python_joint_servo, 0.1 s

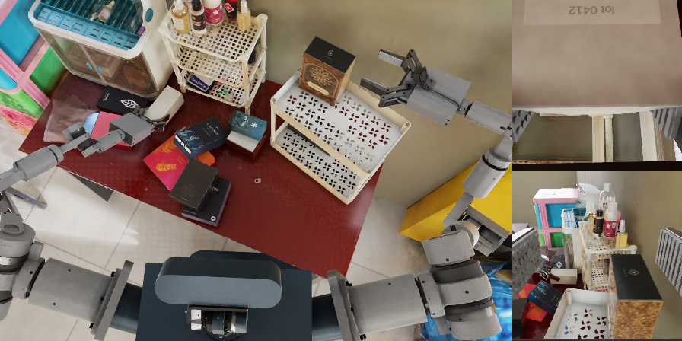R joints -77 72 143 -118 104 90 -32, 485 -284 555, 51 85 -13, 86 -51 3, 74. L joints 56 65 -37 -63 151 -9 -34, 606 314 54, 70 -40 -60, 50 87 1, 55. Camera -40 -48 1334, 33 1 -94, 4 -100 0
right.servo_j([-1.352, 1.265, 2.500, -2.055, 1.813, 1.577, -0.555])
right.gripper.move(0.074)
left.servo_j([0.976, 1.137, -0.644, -1.092, 2.641, -0.158, -0.587])
left.gripper.move(0.055)

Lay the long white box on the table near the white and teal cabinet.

right.servo_j([-1.353, 1.266, 2.492, -2.044, 1.810, 1.580, -0.564])
right.gripper.move(0.076)
left.servo_j([0.978, 1.148, -0.647, -1.077, 2.646, -0.153, -0.587])
left.gripper.move(0.013)
